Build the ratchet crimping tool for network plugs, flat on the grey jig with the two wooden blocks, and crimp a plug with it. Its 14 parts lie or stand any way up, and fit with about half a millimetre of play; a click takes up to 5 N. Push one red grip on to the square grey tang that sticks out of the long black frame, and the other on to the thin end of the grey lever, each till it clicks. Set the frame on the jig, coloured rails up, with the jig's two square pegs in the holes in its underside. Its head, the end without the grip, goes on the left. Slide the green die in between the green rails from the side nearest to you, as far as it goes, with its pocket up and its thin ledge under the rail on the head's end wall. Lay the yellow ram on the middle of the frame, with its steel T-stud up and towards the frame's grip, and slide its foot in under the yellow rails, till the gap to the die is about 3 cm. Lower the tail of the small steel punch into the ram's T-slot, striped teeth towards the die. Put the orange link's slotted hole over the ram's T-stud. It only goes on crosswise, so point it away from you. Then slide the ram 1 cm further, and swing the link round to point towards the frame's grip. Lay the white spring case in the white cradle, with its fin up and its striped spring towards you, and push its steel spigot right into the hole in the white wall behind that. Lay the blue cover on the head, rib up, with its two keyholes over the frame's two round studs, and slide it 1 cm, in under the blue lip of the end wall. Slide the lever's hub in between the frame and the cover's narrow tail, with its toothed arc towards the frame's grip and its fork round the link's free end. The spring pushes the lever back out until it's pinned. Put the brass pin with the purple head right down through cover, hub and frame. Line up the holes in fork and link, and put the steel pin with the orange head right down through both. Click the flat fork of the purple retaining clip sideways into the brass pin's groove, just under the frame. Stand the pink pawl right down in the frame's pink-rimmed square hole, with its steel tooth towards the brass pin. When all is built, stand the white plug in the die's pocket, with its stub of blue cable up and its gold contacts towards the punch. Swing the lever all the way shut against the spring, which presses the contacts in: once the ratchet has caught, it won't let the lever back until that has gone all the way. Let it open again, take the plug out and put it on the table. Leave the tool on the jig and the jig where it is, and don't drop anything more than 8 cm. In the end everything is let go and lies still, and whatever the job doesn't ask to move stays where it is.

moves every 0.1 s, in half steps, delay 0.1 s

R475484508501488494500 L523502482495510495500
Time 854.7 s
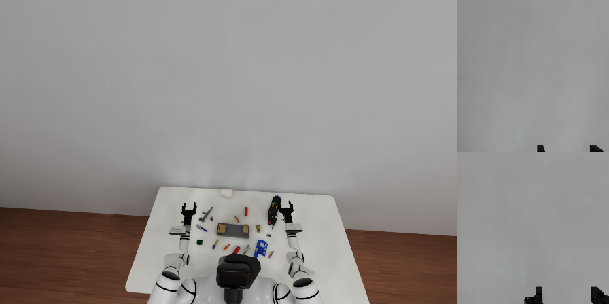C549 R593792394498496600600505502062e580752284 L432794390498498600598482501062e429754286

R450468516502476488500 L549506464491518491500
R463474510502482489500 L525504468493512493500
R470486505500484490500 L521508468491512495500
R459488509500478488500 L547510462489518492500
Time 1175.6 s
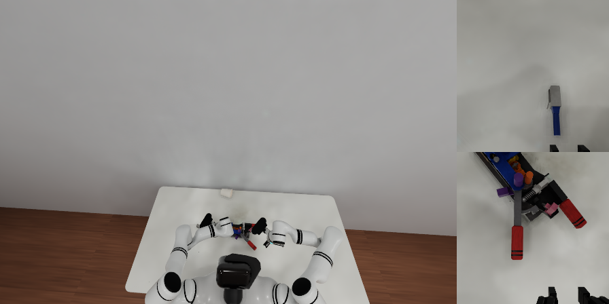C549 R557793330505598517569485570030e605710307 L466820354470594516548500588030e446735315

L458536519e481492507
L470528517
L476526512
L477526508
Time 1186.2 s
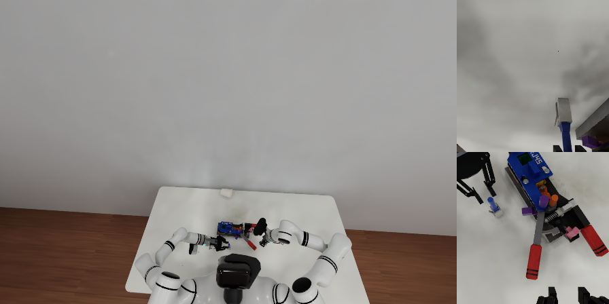C549 R547796333480596518556496583030e612713298 L498815330580560497501503600023e409742290

R466514516514480524500 L513488508508504539505
R468514515516482524500 L514488510508506539500e519444592
R470512517520482521500 L518486511508508539500e543450592
R472512517522482521500 L518486509508508539500
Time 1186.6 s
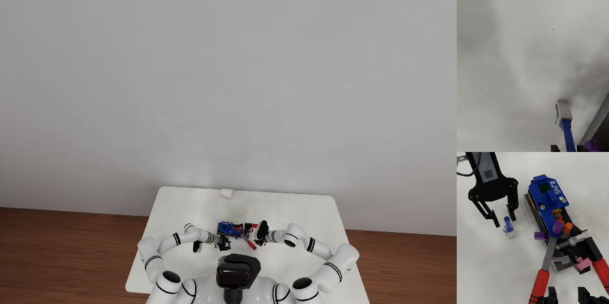C549 R539798337461589525542493590030e617717289 L500814330560580498500503600027e412733304

R472510515525482518500 L523488502506506540500
R474508514525486516500e506536446 L524488498504506540500
R474506512529486514500e500536449 L528486500504508538500
R474506514529486514500 L526488500504506538500
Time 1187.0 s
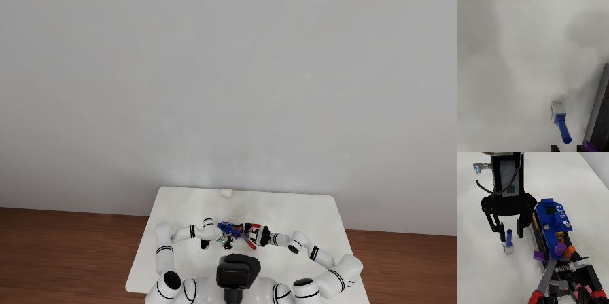C549 R534799341448577536531478592030e619722279 L503812331535594499501501600027e429726317

R478504512530486509500 L524490496503504534500
R482502515532488509500e496526460 L521490493501504530500
R481502509533488507500 L515492494500504524500
R483504511531492505500 L515494496501504520500
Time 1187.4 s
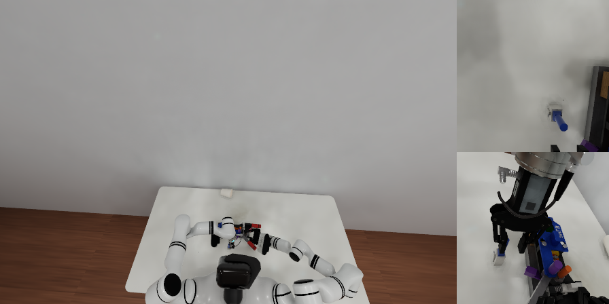C549 R529800343439563548522455587030e618728272 L507810331512599500502500600027e449721323

R481500509535490503500 L510498496502502510500
R483500511535490503500 L508498497
R485500508535492501500
R487496510536494498500
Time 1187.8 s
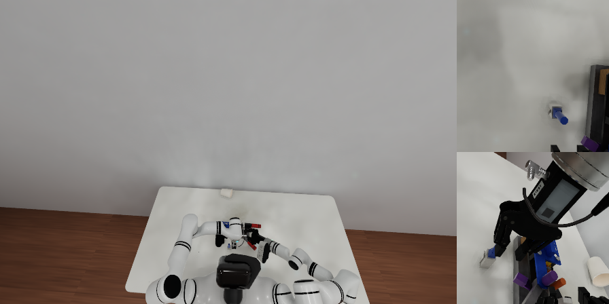C549 R526799346435549558516434574030e615733267 L508809331509600500503500600027e454720323

R484496503536494498500 Le505488503
R486498502534494499500 Le505488503
R486496502534494497500
R486494502536496496500
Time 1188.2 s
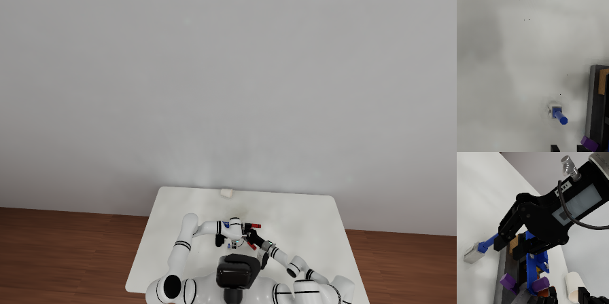C549 R524798347433537565511419557030e612737263 L508809331509600500502499600027e454719324

R486494498534498497500
R487496496532498495500
R489496496526498496500
R491498495520500497500
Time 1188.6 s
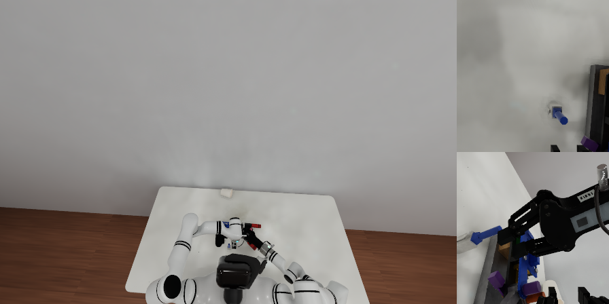C549 R521797346433524570506408538030e607742259 L508809331509600500503500600027e454719324

R494498499510500498500
Re499500504
hold
hold
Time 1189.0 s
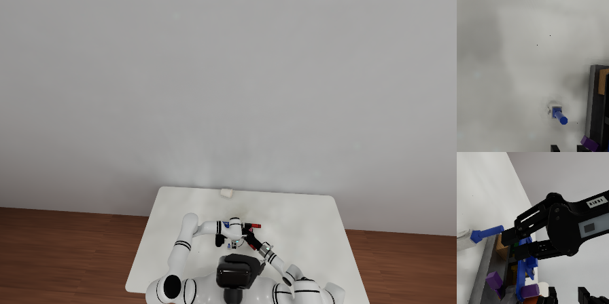C549 R520797346433521571506406534030e605744259 L508809331509600500503500600027e454719324

hold
hold
L476512500
L458524501
L462520504
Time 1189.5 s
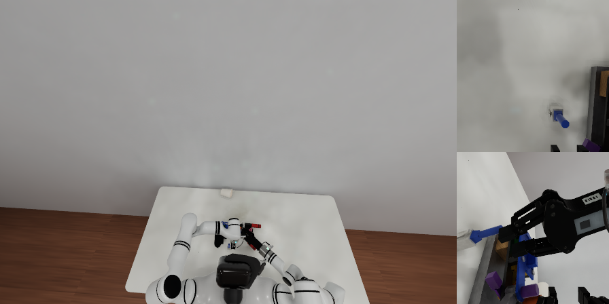C549 R520797346433521571506406534030e605744259 L503812331509600500503500600027e451720324

L474520502
L476522502
L474524502
L486512502
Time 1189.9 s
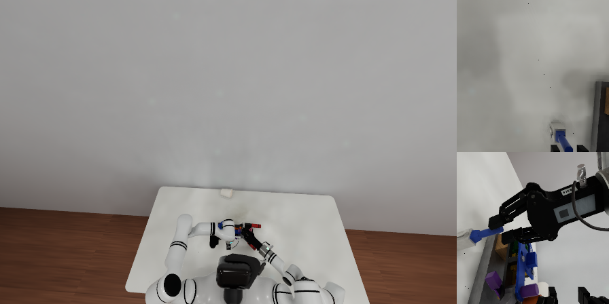C549 R521797346433521571506406534030e605744259 L499816331509600500503500600027e447722323

L496512501
L502516500
L502518500
L502516500
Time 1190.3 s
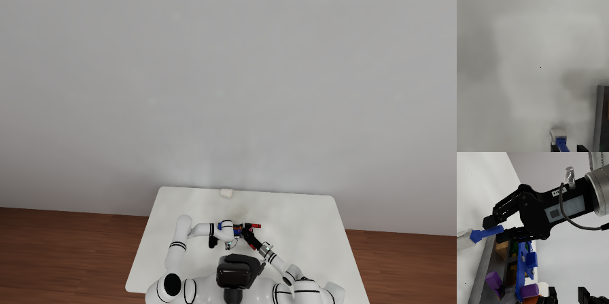C549 R521797346433521571506406534030e605744259 L499818331509600500503500600027e446723323

L502516500
L502516498
L500510498
L500506500500500502496
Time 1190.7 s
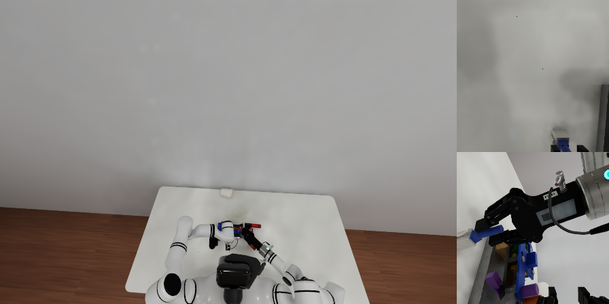C549 R521797346433521571506406534030e605744259 L499821331509600500502500600027e447724322

L500504500
L500504500500500500489
L498502500500500500491
L498502500500500500493
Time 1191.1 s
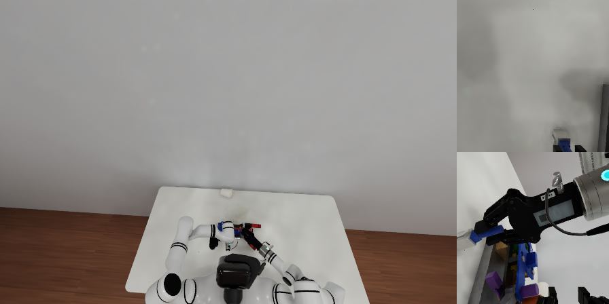C549 R521797346433521571506406534030e605744259 L499821331509600500502500600016e447725322

hold
L498502502500500500484
L500502500500500500485
L500500500500500500490e503492504
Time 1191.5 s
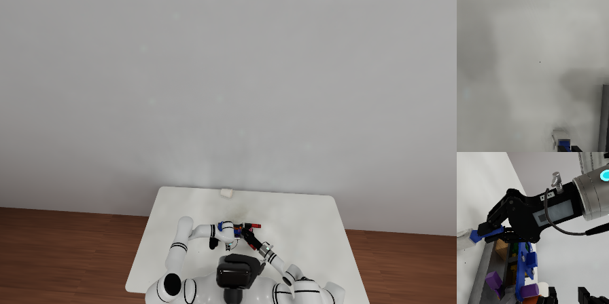C549 R521797346433521571506406534030e605744259 L499822331509600500503500600010e447725322

L500500500500500500490e503492504
L500500500500500500490
hold
hold
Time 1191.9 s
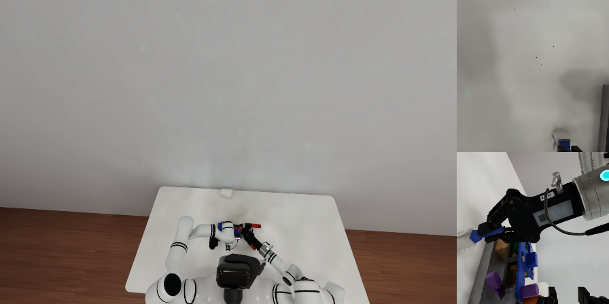C549 R521797346433521571506406534030e606743260 L499822331509600500503500600010e447723322

R498500498487500508500 L500486500
R496500499474500514500 L500472500
R494498501470500517500 L499452508500508500490
R494500501468500517500 L496442513500514502490
R494500501466500517500 L493444521502524502490
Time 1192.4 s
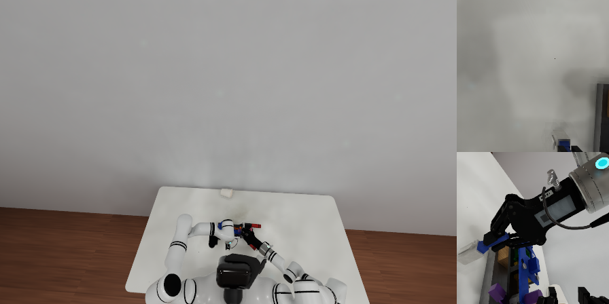C549 R519797346431528567517417553030e609740264 L498814332508600499507500600010e446720324

R494498501466500516500 L494450523502534502490
R494498501466502516500 L492456526500536502490
R492500501466502514500 L494460523500536502490
R492500501466502514500 L492464526502536502490
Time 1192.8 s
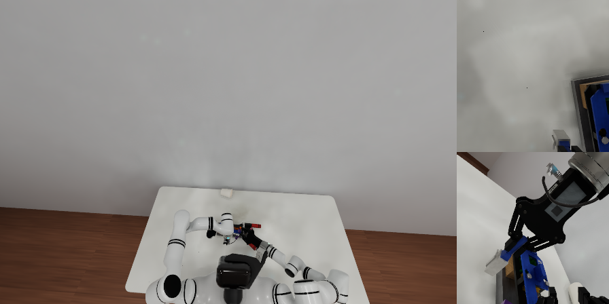C549 R518798346428535560528435571030e612735271 L497805336507600498534500594010e445713326

R492498501468504513500 L494466525502536502490
R494498501468504513500 L494468525500536500490
R492500499466504514500 L494470525500536500490
R494498503465506512500 L492472526500534502490e495468505
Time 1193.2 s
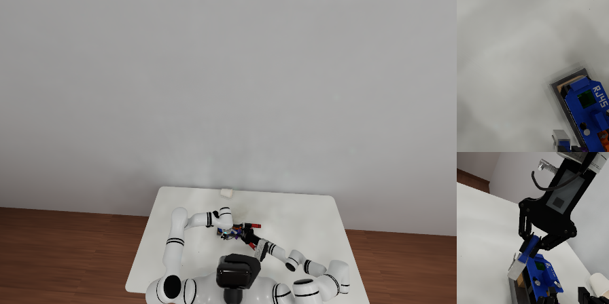C549 R517798346426542553536459584030e614730279 L495799341505600497559500581010e443708327

R492496501465506510500 L494474523500536502490e497468505
R492498501465506510500 L494478525500536500490
R492498501465506510500 L492482526500536500490
R492498503467506509500 L494484525500536500490
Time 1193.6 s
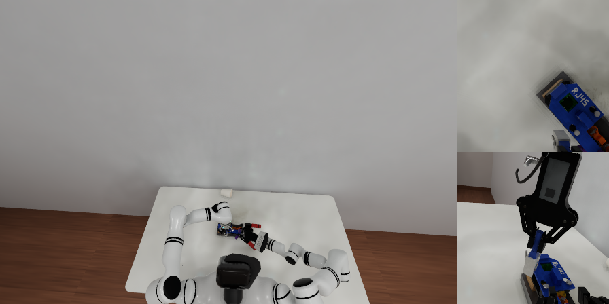C549 R515798345425549544543486589030e614723289 L494795345503600495579501561010e443704328

R493494505467508509500 L496484523500534500490
R493494507467508507500 L495488521498534498490
R493494505466508505500 L495490521498536498490
R491494507468510505500e480462540 L493494521498536500490
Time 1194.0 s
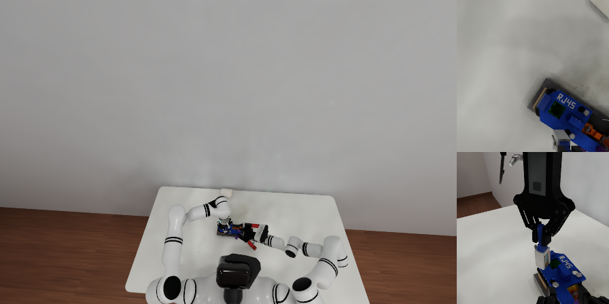C549 R514799345425555536550512586030e611714299 L492793350502600494593501537010e442703328

R491494506468510505500e478466538 L495496521498536500490
R494500501468510503500 L497498521498534498490
R493496505468510503500 L497498519498534498490
R488494504468510505500 L497500517498532498490
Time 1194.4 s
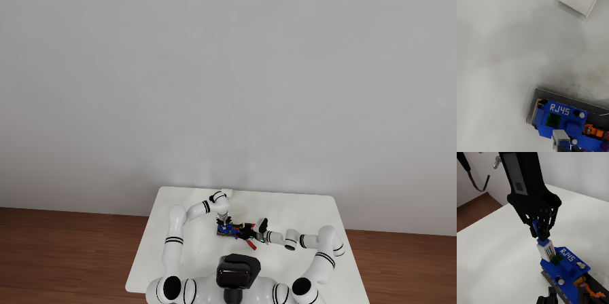C549 R513798345425560528557537573030e607707307 L490793355499600492599501511010e443703328

R494500501470508501500 L499502516498530498490
R494502501469508499500 L500506512498524498490
R494500503471508498500 L501506508498520500490
R492500501474508500500 L505516503500510500490
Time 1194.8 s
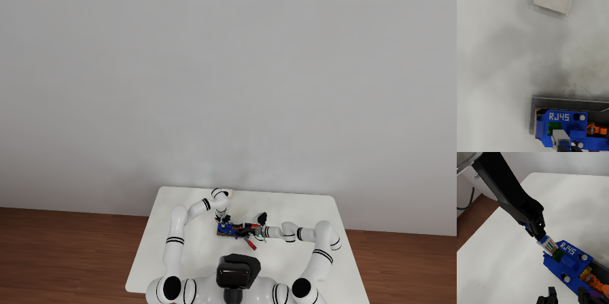C549 R512798346426565519563554556030e603704311 L489794358498600491600501492010e445704328

R492500499478506499500 L504524501
R494500499484504499500 L502526500
R494498499492502499500 L502516502
R493500497482508499500 L502506500
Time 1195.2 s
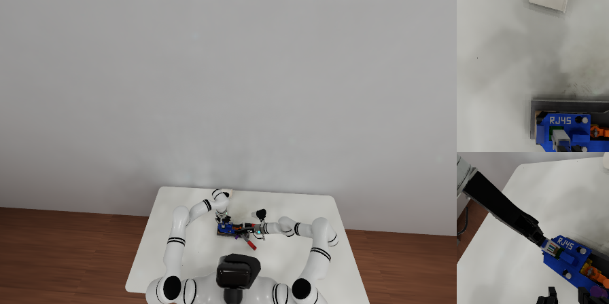C549 R511798346428568513566562543030e600701313 L490798358498600492600501491011e446706328

R491500497469514499500
R492500499469512497500
R490500500469512497500
R490500500469512497500
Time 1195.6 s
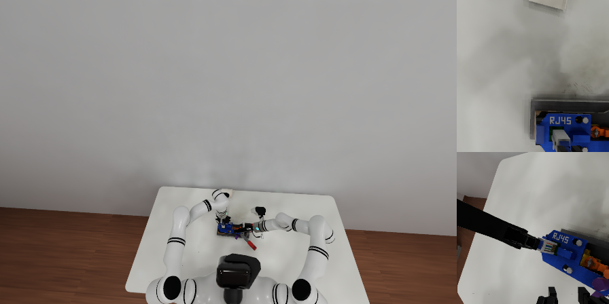C549 R510798346430571506570568522030e596700316 L490799358498600491600501491011e446706328

R489500498467514495500
R489500498468514493500
R489498498468514493500
R489500498468514493500
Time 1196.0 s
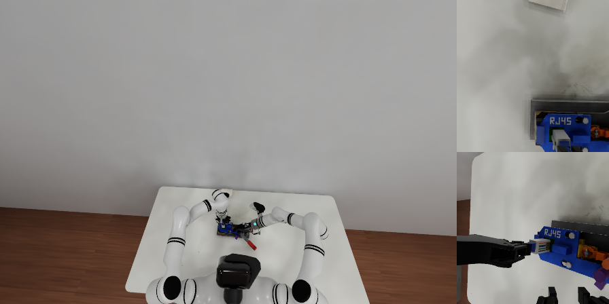C549 R509798346433574497574567496030e590700319 L490799358498600492600501491011e446706328

R489500498468514493500
R491502495472514492500
R491502495477512494500
R493502495481508495500
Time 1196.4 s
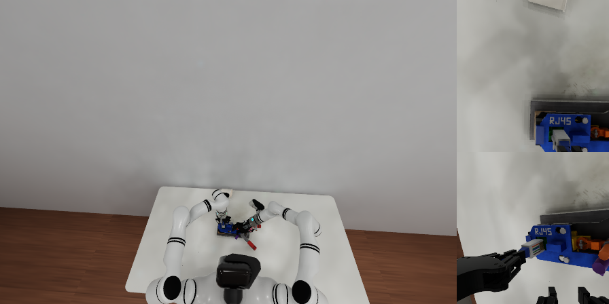C549 R508798346436576489576560474030e585700321 L490799358498600492600501491011e446706328

R493500497483508495500
R495500497491504495500
R497502496e502508498
Re506510497
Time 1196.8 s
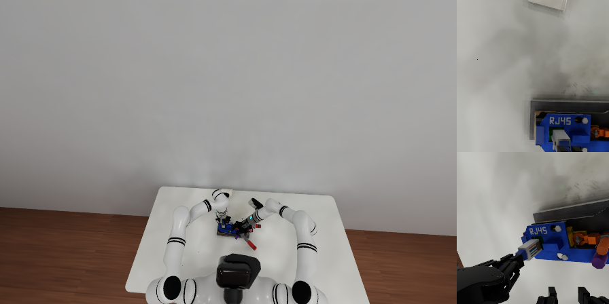C549 R507797346437577486576556468030e582701322 L490799358498600492600501491011e446706328

R501504496
R499502494
hold
hold
